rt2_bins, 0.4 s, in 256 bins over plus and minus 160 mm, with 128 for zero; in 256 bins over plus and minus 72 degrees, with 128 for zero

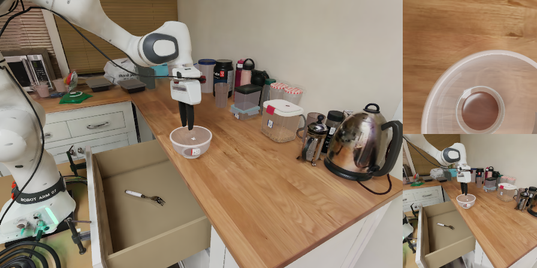R 495 -60 128, 0 -20 -98, -4 -98 20, 50. Camera 184 -720 484, 43 77 -48, 87 -49 0

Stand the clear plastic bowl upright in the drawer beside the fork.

0 133 163 118 128 128 128 96
